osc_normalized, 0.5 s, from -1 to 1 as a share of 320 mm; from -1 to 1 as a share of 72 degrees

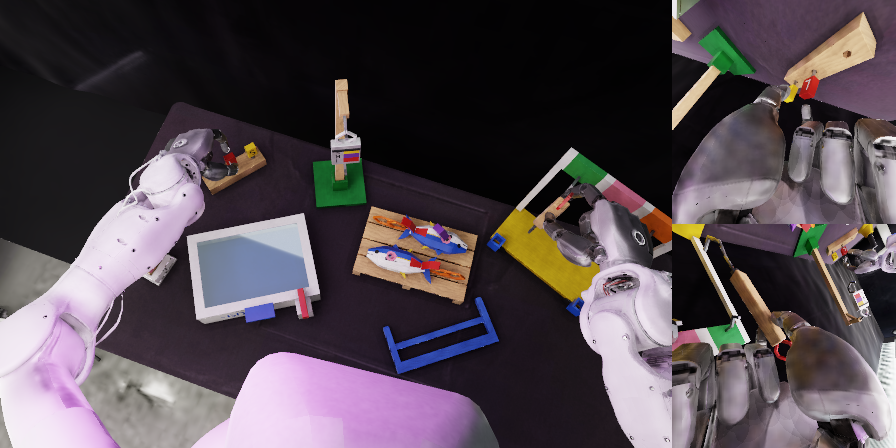R 558 -226 281, 43 50 -75, -86 48 -17, 17, tips -47 -81 193, -46 -107 194, -27 -77 97, -7 -80 91, 11 -88 81. L 576 379 91, 30 -27 -91, 70 72 2, 32, tips -49 74 194, -48 114 194, -27 77 97, -6 80 92, 12 87 83. Camera 179 28 1032, 32 10 -94, 28 -96 0

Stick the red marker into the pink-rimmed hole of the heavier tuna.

[0.000, 0.000, 0.000, 0.000, 0.000, 0.000, 1.00, 0.000, 0.000, 0.000, 0.000, 0.000, 0.000, 0.000, 0.000, 0.000, 0.000, 0.000, 0.000, 0.000, 0.000, 0.000, 0.004, 0.023, -0.014, -0.012, -0.001, 0.024, 0.29, 0.000, 0.000, 0.000, 0.000, 0.000, 0.000, 0.000, 0.000, 0.000, 0.000, 0.000, 0.000, 0.000, 0.000, 0.000]
